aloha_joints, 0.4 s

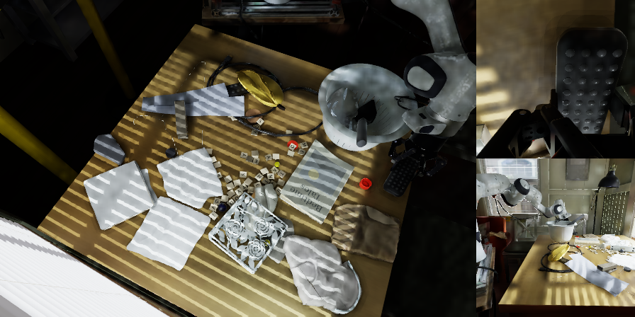R joints 40 76 -32 -49 17 135 64, 787 315 30, 33 -13 -93, 61 78 11, 56. Camera 1143 -170 834, -45 1 -89, 1 100 0
[0.706, 1.333, -0.551, -0.860, 0.299, 2.353, 1.124, 0.64]

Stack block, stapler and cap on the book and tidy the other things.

[0.706, 1.366, -0.566, -0.815, 0.298, 2.337, 1.146, 0.18]
